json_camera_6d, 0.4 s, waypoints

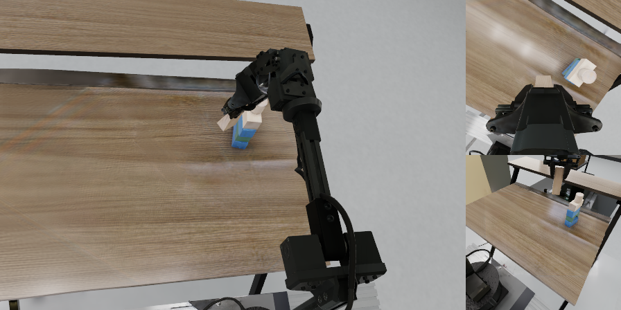R 12 -80 717, -40 25 88, 76 -45 47, 28. Camera 797, 28 -42 -86
{"arm": {"position": [0.012, -0.080, 0.717], "rotation": [-0.519, -0.855, 0.012, 0.756, -0.452, 0.474], "gripper": 0.028}}

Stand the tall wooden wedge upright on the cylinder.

{"arm": {"position": [0.056, -0.117, 0.726], "rotation": [-0.358, -0.928, 0.106, 0.858, -0.283, 0.428], "gripper": 0.015}}
